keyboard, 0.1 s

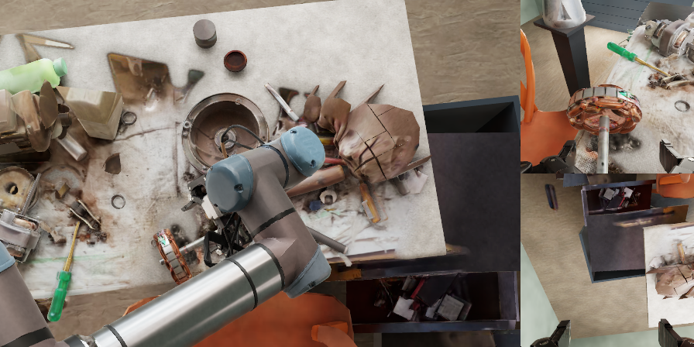R 496 843 74, 3 88 48, -100 0 6, 88. L -115 1187 134, -59 74 -32, -48 0 88, 87. Camera 1276, 0 98 20, 100 0 0

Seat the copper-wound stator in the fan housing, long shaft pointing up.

L> r1
